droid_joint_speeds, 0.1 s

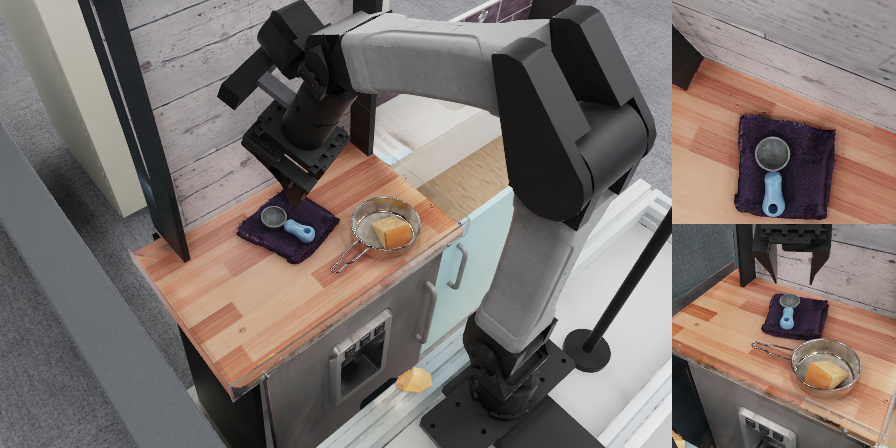R joints 3 91 67 -42 -8 -18, 335 27 110, 41 16 -90, 38 -92 2, 50. Camera -122 342 706, 50 -39 -77, -62 -78 0

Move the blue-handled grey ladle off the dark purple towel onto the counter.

[0.00, 0.00, -0.02, 0.01, 0.02, -0.01, 0.33]
